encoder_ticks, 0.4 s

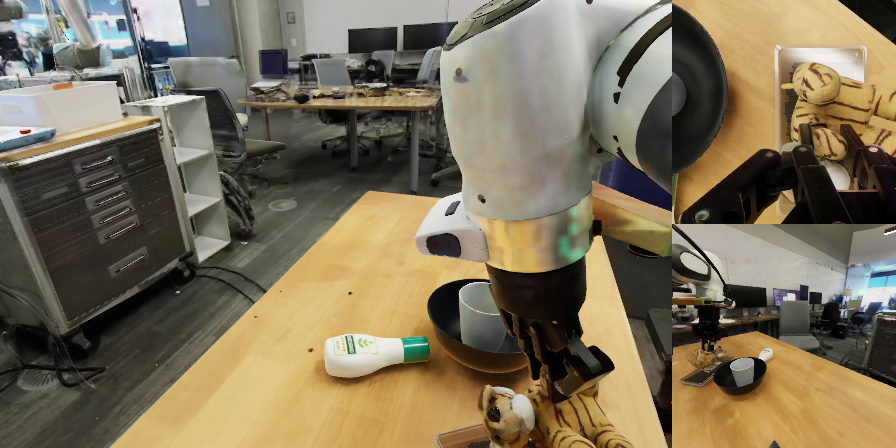R joints 10 4 5 -145 -10 133 -14, 376 86 114, -23 -17 -96, -61 79 0, 22. Camera 425 440 433, 41 -81 -42, -90 -43 -5
2167,2089,2106,401,1939,3560,1884,22

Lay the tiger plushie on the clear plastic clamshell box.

2164,2121,2104,398,1931,3611,1891,0
